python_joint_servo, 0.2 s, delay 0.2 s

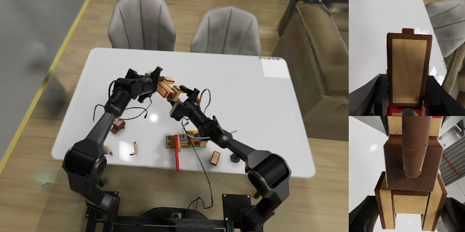R joints 38 101 -67 15 -23 -58, 424 33 235, 80 56 -21, 52 -47 72, 63. L joints -18 100 -96 -7 46 -71, 444 121 281, 66 -31 -68, 50 -50 71, 31. Camera -101 13 960, 51 4 -86, 7 -100 0
right.servo_j([0.671, 1.761, -1.170, 0.264, -0.395, -1.010])
right.gripper.move(0.063)
left.servo_j([-0.310, 1.745, -1.683, -0.126, 0.810, -1.242])
left.gripper.move(0.031)

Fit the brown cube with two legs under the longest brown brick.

right.servo_j([0.681, 1.758, -1.180, 0.279, -0.383, -1.013])
right.gripper.move(0.022)
left.gripper.move(0.000)
